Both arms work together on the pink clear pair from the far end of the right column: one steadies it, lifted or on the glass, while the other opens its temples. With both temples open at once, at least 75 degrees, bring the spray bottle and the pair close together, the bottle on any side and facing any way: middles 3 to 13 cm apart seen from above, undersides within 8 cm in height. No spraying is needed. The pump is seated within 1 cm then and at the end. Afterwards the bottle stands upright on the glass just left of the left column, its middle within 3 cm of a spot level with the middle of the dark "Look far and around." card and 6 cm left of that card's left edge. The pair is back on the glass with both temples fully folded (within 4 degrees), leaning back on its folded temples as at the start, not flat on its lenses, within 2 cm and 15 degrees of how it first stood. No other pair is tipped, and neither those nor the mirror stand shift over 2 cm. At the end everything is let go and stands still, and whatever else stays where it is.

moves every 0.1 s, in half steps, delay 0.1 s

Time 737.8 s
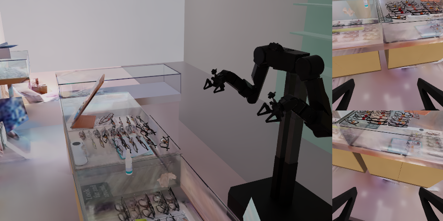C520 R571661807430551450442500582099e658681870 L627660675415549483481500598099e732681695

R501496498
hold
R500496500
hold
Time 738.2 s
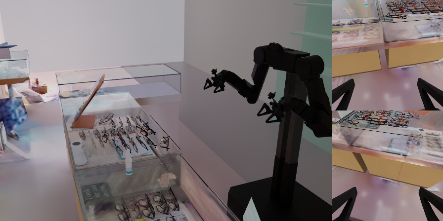C520 R571661807429550450442500582099e657681870 L627660675415550483481500598099e731681694

hold
B505500500
B510499500
B515499500
B518498500
B520498500
B520497500
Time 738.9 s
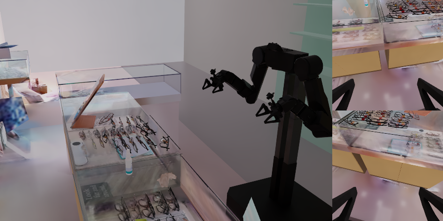C520 R568661806429550450442500582099e655681869 L624660673415550483481500598099e729681693

B520497500
B520497500
B520497500
B520497500
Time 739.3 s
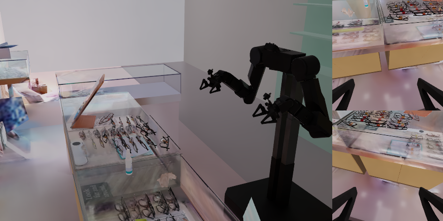C520 R563661804429550450442500582099e650681867 L619660672415550483481500598099e724681692

B520497500
B520497500
B520497500
B520497500
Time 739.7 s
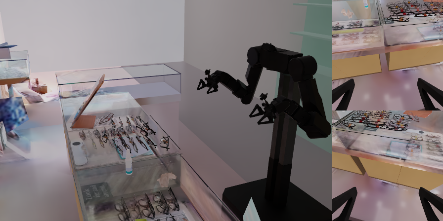C520 R559661803429550450442500582099e645681866 L615660670415550483481500598099e720681690

B520497500
B520497500
B520497500
B520497500
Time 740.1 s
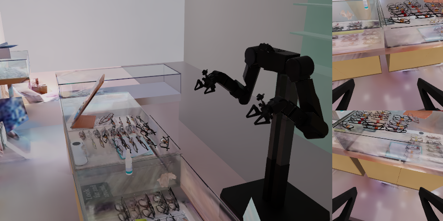C520 R553661801429550450442500582099e640681864 L609660668415550483481500598099e714681688

B520497500
B520497500
B520497500
B520497500
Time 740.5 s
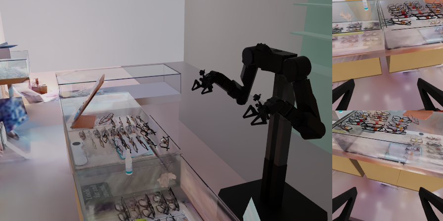C520 R549661800429550450442500582099e635681862 L605660667415550483481500598099e710681687

B520496500
B520496500
B520496500
B520497500
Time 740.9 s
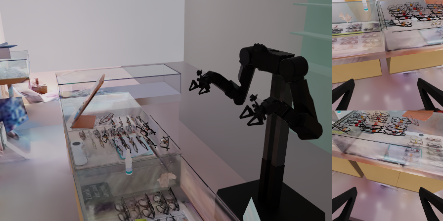C520 R544661798429550450442500582099e631681861 L600660666415550483481500598099e706681685

B520497500
B520497500
B520497500
B520497500
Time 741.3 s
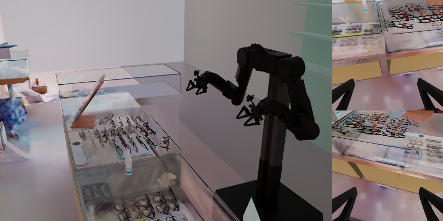C520 R539661797429550450442500582099e626681859 L595660664415550483481500598099e700681684

B520497500
B520497500
B520497500
B520497500
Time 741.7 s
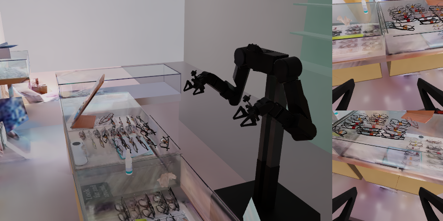C520 R534661795429550450442500582099e621681858 L590660662415550483481500598099e696681682

B520497500
B520497500
B520497500
B520497500
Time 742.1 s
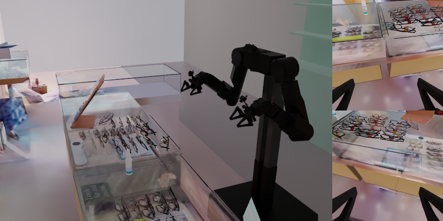C520 R530661793429550450442500582099e616681856 L586660661415550483481500598099e691681681

B520497500
B520497500
B520497500
B520496500
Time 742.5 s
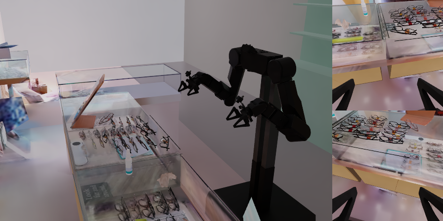C520 R526661792429550450442500582099e612681855 L582660659415550483481500598099e687681679

B520496500
B520496500
B520497500
B520497500
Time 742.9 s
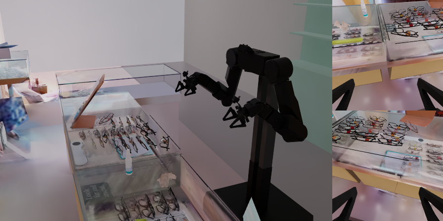C520 R521661791429550450442500582099e608681853 L577660658415550483481500598099e682681678

B520497500
B520497500
B520497500
B520497500
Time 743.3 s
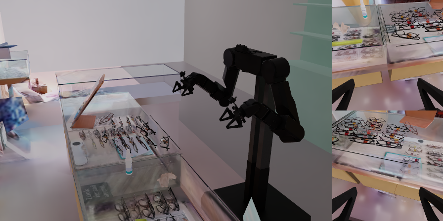C520 R516661789429550450442500582099e603681852 L572660656415550483481500598099e677681676

B520497500
B520497500
B520497500
B520497500
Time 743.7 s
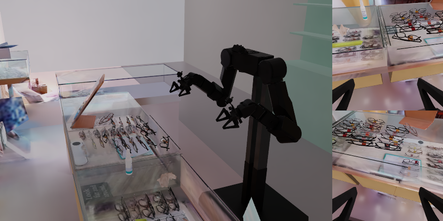C520 R511661787429550450442500582099e598681850 L567660655415550483481500598099e673681675

B520497500
B520497500
B520497500
B519497500
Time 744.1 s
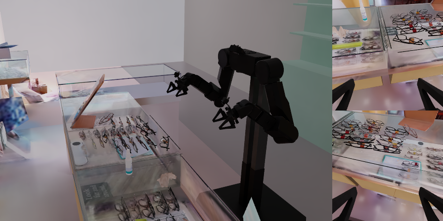C520 R506661786429550450442500582099e593681848 L562660653415550483481500598099e667681673

B520497500
B520496500
B520496500
B520496500
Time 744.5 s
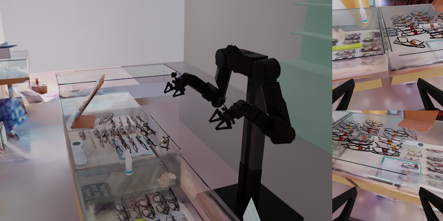C520 R502661784429550450442500582099e589681847 L558660652415550483481500598099e663681671

B520497500
B520497500
B520497500
B520497500
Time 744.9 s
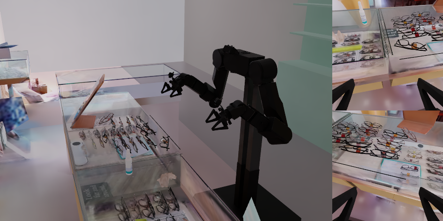C520 R497661783429550450442500582099e583681845 L553660650415550483481500598099e658681670

B520497500
B520497500
B520497500
B520497500
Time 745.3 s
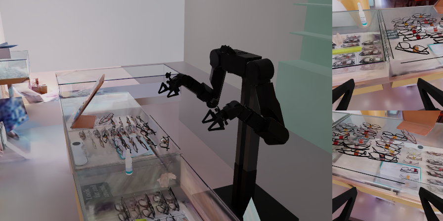C520 R492661781429550450442500582099e579681844 L549660649415550483481500598099e654681668

B520497500
B520497500
B520497500
B520497500
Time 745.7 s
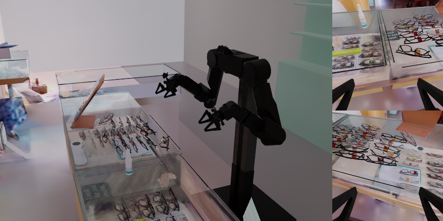C520 R488661780429550450442500582099e575681842 L544660647415550483481500598099e649681667

B520497500
B520497500
B520497500
B520497500
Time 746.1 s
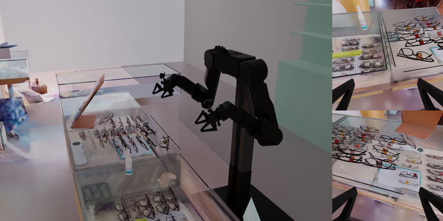C520 R483661778429550450442500582099e570681841 L539660645415550483481500598099e644681665

B520496500
B520496500
B520496500
B520497500
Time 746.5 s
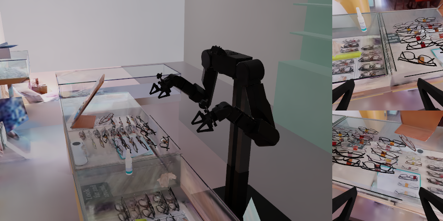C520 R478661776429550450442500582099e565681839 L534660644415550483481500598099e639681664

B520497500
B520497500
B520497500
B520497500
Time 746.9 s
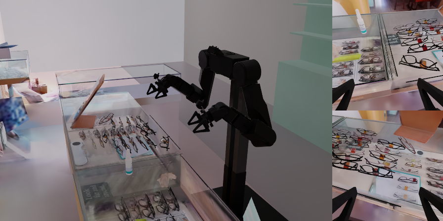C520 R474661775429550450442500582099e560681838 L530660642415550483481500598099e635681662

B520497500
B520497500
B520497500
B520497500
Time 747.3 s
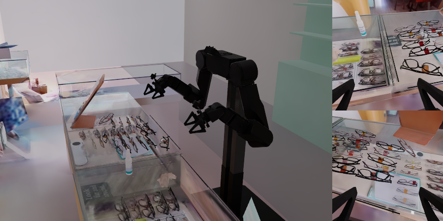C520 R468661773429550450442500582099e555681836 L524660641415550483481500598099e629681660

B520497500
B520497500
B520497500
B520497500
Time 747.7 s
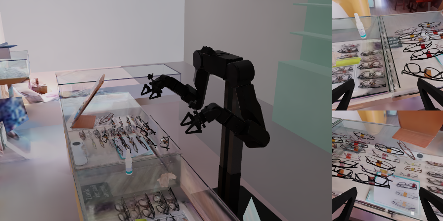C520 R464661772429550450442500582099e551681835 L520660639415550483481500598099e625681659

B520497500
B520497500
B520496500
B520496500
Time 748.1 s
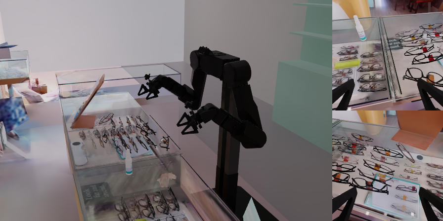C520 R459661770429550450442500582099e546681833 L516660638415550483481500598099e621681657

B520496500
B520497500
B520497500
B520497500
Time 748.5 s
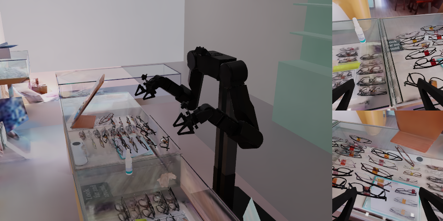C520 R455661769429550450442500582099e541681832 L511660636415550483481500598099e616681656

B520497500
B520497500
B520497500
B520497500
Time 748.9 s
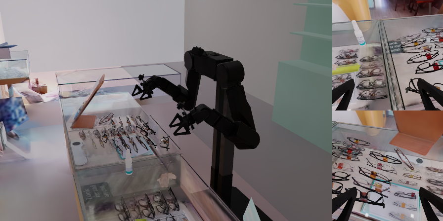C520 R450661767429550450442500582099e537681830 L506660635415550483481500598099e611681654

B520497500
B515497500
B510498500
B505498500
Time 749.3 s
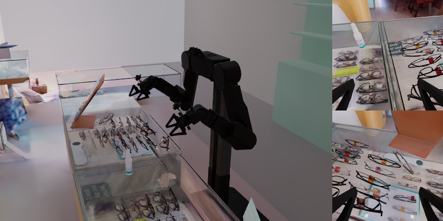C520 R446661766429550450442500582099e533681829 L502660633415550483481500598099e607681653

hold
hold
hold
R474508489515496500460 L498492519498514506481
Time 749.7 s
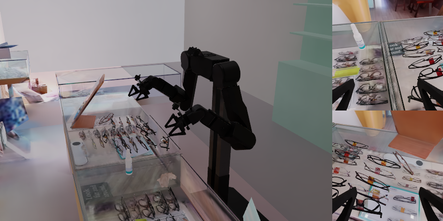C520 R445661766429550450442500582099e529680828 L501660633415550483481500598099e607680652

R448520478530490502460 L496486535496530514481
R456516477520490500460 L503498519498518506492
R458528482521494496480 L505506509497516501500
R449538476532490496500 L499494523496526509500
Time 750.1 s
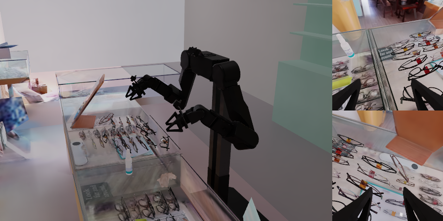C520 R437663763430557456439484577043e519678829 L499657641409541499500501600080e610678650

R457522479520492498500e437474506 L504500510497516503500
R454522485521494496500e439470506 L503502512498516504500
R452538480535490495500 L499496528497528512500
R454522480522494499500 L501504513498518504500
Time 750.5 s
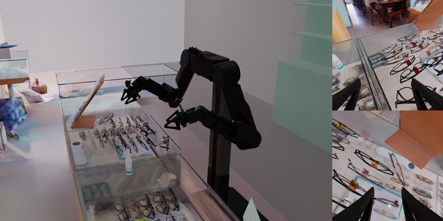C520 R429667759433564462434472570043e508674829 L499655646407535512515504599080e611676647

R455524483520494498500 L499506513499518502500
R450540479532490496500 L497496533498530510500
R457526484523494497500e446468494 L497502518498518504500
R459524489523494497500e450466496 L495502517500518504500
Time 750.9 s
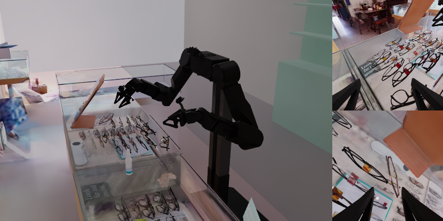C520 R420670754434569470430460560043e496669826 L499654651408529527531508595080e612673643

R456540492536490498500 L494490534497532512500
R442540484538490499500 L491488535494536513500
R444540485536490496500 L489488530496532514500
R469534491522496494500 L490490535499532513500
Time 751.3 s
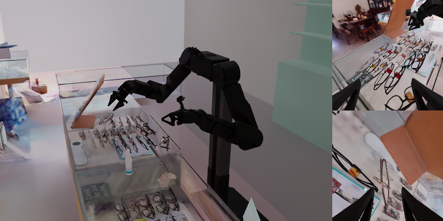C520 R409676751435574483427446541043e485663823 L499652659415521549552515584080e609671638

R489520495506500496500 L490490535497534512500
R502514496 L490488533495534511500
R503514497 L488486532497534512500
R503514497e496490505 L490494518499520506500
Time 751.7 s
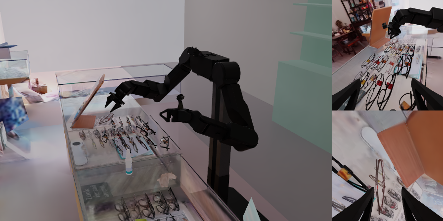C520 R407676751436575485427445539043e482661821 L498650667427515567568522570080e602670634

R503514497e496490505 L490494513499516506500
R502508501 L497494523499522508500
R498498506 L489490521499520508500
R496496505 L489494511498510504500
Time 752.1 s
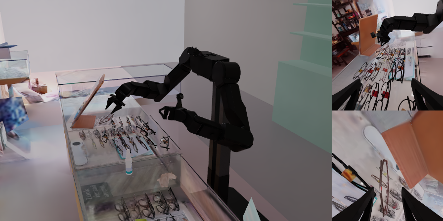C520 R408679750437576486425445538043e481660821 L498648672439512578577529557080e595669631

R499496502 L493498512499508502500
R499496502 L496496515500512504500
R498496499 L492494514499514506500
R500496500 L490494513499512506500
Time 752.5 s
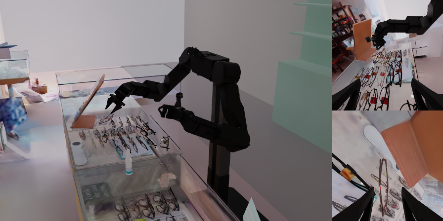C520 R408679751437576486426446539043e481660822 L498647674444511582580531551080e591669630

R501496498e493486506 L490496513500510504500
Re492486508 L492496514498510504500
L492498508e487490490
R502498496 L493498501e495490491
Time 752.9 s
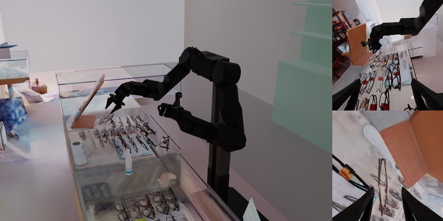C520 R408679751437576486426445539043e481659822 L497646677450509586583534545080e587669629

R502498496
R502498496
R502498496
hold
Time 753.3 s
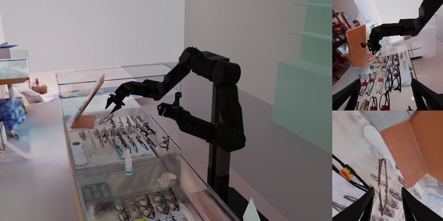C520 R408679751437576486426445539043e481659822 L497646678450509586583534544080e586669629

hold
hold
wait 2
R488514497500500500480
R475530493500500500480
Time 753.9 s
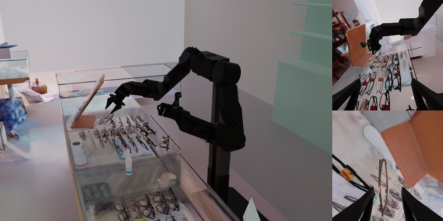C520 R407679750436575484426445538034e480658822 L497646677450509586583534544080e586668628

R478530501503502497490
R483532499
R484528491
R486530492
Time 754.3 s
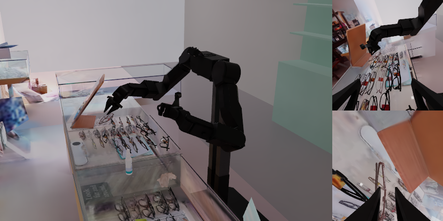C520 R403683750436575485426445539022e479658821 L497647677450509586583534544080e586668628

R487528494
R489522495
R490518498
R493514497
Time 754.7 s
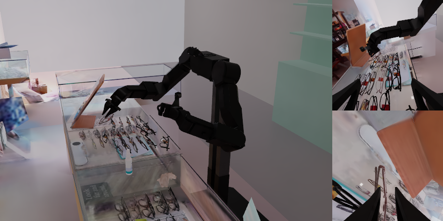C520 R400687750436576485426445539022e478658819 L497647677450509586583534544080e586668628

R493514495
R492516494
R492518494
R494516498
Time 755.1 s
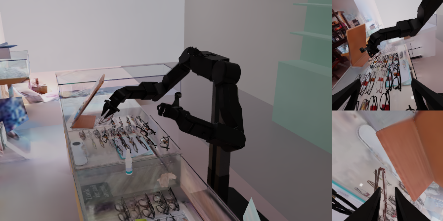C520 R399689749436576485426445539022e478658818 L497647677450509586583534544080e586668628

R499510497
R502506496
R502506496
R502506494
R502506496
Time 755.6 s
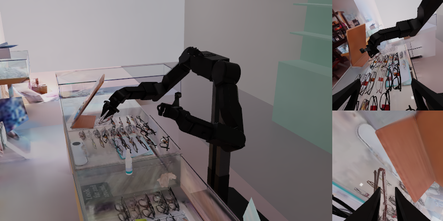C520 R398689749436576486426445539022e478658818 L497647677450509586583534544080e586668628

R502504496
hold
hold
R501500498500500500478
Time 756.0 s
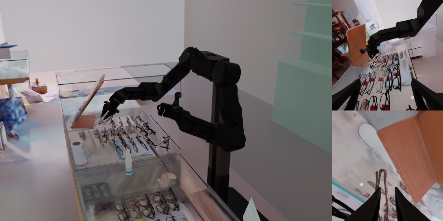C520 R398690749437576486426446539022e478659817 L497647677450509586583534544080e586668628

R500500500500500500478
R500500500500500500491
R500500500500500500493
R500500500500500500493
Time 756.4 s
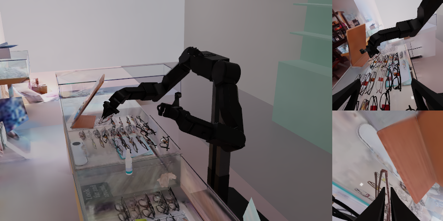C520 R398690749437576486426445539008e477659817 L497647677450509586583534544080e586668628

R502500501500500500492
R508470501
R514440502
R510440498
R515430500497498507492
R531424509498500506492
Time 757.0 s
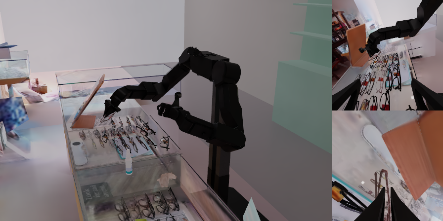C520 R402686748439578487424447537008e477658817 L497647677450509586583534544080e586668628

R527428503494498508492 Le505486489
R538440497482486506492 Le506484487
R553448499474476500492 L504498502
R554442510475476502492 L500494504
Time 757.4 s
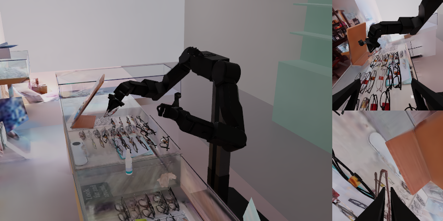C520 R410677746441577476421451536008e479658821 L496647676450511586583534545080e587667627

R550438506474476504492 L500494504
R552440501472476503492 L501494503
R553444503475476502492 L501496503
R552444501475476502492
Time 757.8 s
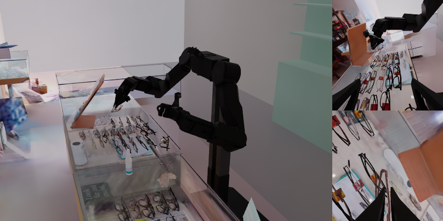C520 R422668744451571449413461529008e485656832 L496647677450510586583534545080e587666626

R551444498475476502492 Le505486489
R549448488475476502492 Le506484487
R548452479476476501492 L503502499
R548452470474474500492
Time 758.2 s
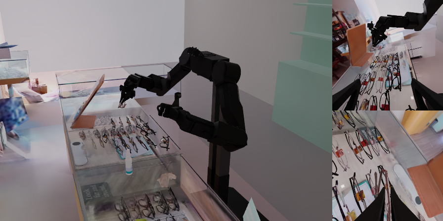C520 R430661741462561431408467521008e488654836 L497647677450510586583534544080e587665626

R544452469473474502492
R542456468474476500493
R543458466472476499492
R543458462472474499492
